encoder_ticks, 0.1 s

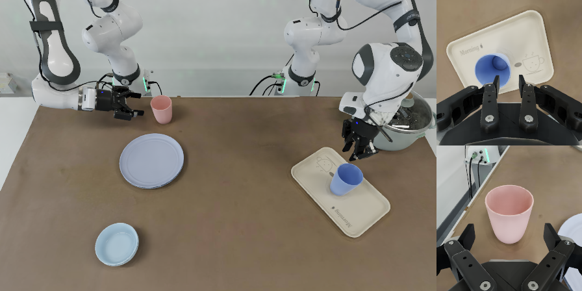R joints 45 -23 -63 -156 41 106 -139, 297 -280 105, -22 89 -40, 97 23 0, 88. L joints 1 -1 -6 -119 1 123 75, 564 406 170, 9 2 -100, -97 -23 -9, 35. Camera 1036 -37 902, -57 4 -82, 3 100 3
2564,1792,1328,271,2509,3259,467,88,2062,2031,1982,694,2056,3442,2899,35

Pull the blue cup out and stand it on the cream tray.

done
